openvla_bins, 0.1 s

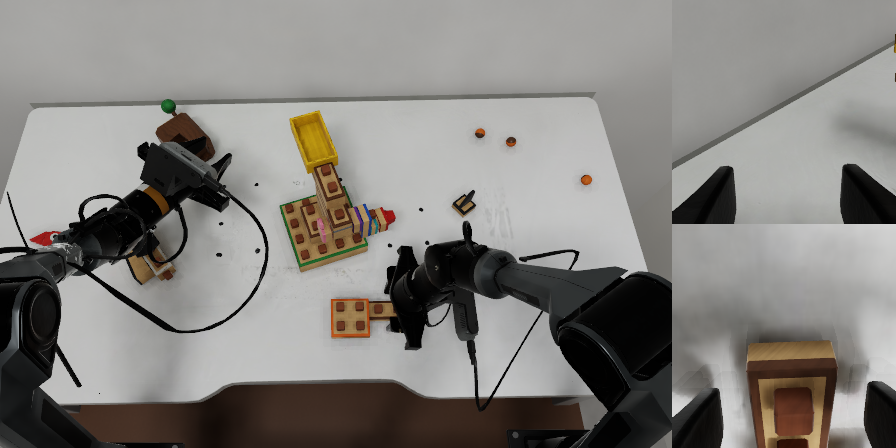R 97 143 852, -25 43 87, 1 90 -44, 58. L -201 -116 825, 49 -60 63, 83 55 -12, 45. Camera 850, -1 -44 -90

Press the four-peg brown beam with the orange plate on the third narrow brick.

128 128 128 128 128 128 41 128 128 128 128 128 128 117
